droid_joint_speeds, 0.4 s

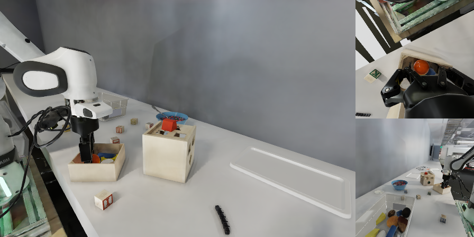R joints -15 -32 -35 -172 -29 142 2, 219 -201 28, 0 1 -100, 41 91 1, 69. Camera 59 -748 357, 68 66 -32, 70 -71 4

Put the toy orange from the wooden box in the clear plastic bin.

[0.01, -0.01, -0.03, 0.00, -0.05, 0.00, 0.04, 0.82]
